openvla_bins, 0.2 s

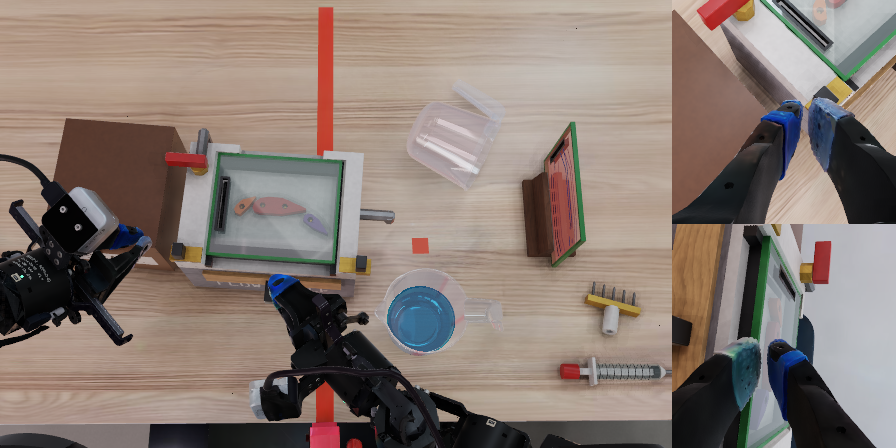R -61 60 781, -64 -63 44, -7 -52 -85, 4. L -189 16 744, 58 -31 75, 66 72 -22, 5. Camera 896, 0 -29 -96

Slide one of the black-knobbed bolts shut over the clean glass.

128 128 128 128 127 129 11 128 127 133 128 128 127 13
